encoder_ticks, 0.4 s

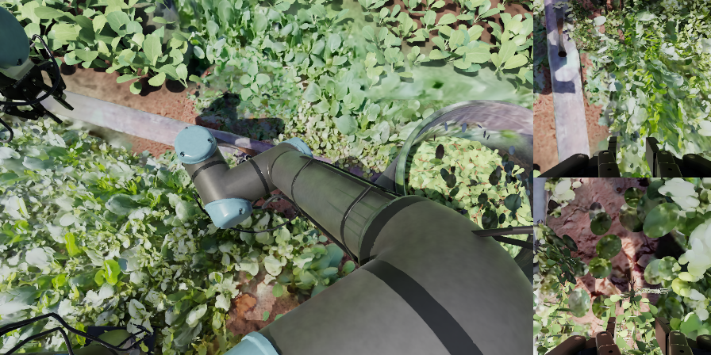R joints 121 -62 109 -137 -90 -49, 414 99 354, -1 1 -100, -98 18 1, 44. L joints 94 -80 93 -98 -99 -61, 529 430 595, -7 -16 -99, -91 42 0, 33. Camera 166 -50 1135, 37 3 -93, 3 -100 -2
3421,1341,3293,489,1027,1493,44,3114,1142,3103,928,922,1357,33

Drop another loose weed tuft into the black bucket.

3416,1396,3321,401,1025,1489,44,3114,1142,3103,928,922,1357,33
